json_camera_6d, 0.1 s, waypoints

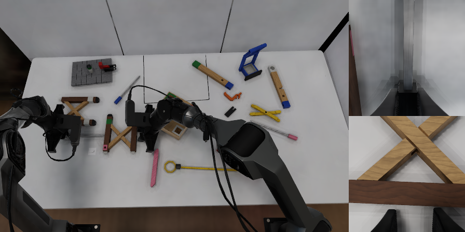R -117 66 903, -48 40 78, -6 -90 43, 29. L -383 68 908, 1 41 91, 0 91 -41, 13. Camera 861, -2 -43 -90
{"right": {"position": [-0.117, 0.066, 0.903], "rotation": [-0.873, -0.160, -0.461, -0.059, -0.903, 0.425], "gripper": 0.029}, "left": {"position": [-0.383, 0.068, 0.908], "rotation": [1.000, -0.005, -0.010, 0.001, 0.912, -0.409], "gripper": 0.013}}

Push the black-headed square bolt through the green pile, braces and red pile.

{"right": {"position": [-0.117, 0.065, 0.903], "rotation": [-0.870, -0.159, -0.466, -0.060, -0.905, 0.421], "gripper": 0.030}, "left": {"position": [-0.368, 0.072, 0.908], "rotation": [0.999, -0.027, -0.018, 0.017, 0.904, -0.426], "gripper": 0.000}}
